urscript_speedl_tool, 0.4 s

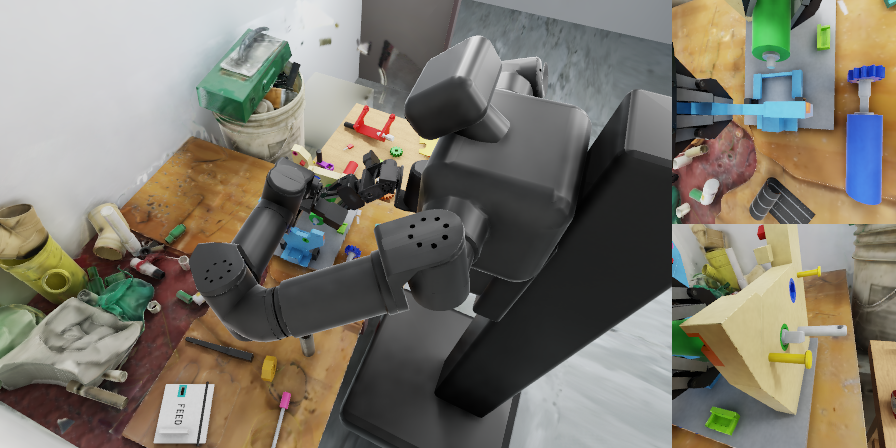R -36 911 707, -79 61 3, 59 77 -24, 44. L -131 883 615, -24 97 10, -37 0 -93, 12. Camera 1028, 0 82 58, 100 0 0

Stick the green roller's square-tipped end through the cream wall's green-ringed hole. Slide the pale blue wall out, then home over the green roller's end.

speedl(in_tool([0.000, 0.000, 0.000, 0.00, 0.00, 0.00]), a=5) # right
rq_move(255) # right
speedl(in_tool([-0.001, -0.018, 0.000, 0.00, 0.00, 0.00]), a=5) # left
rq_move(255) # left
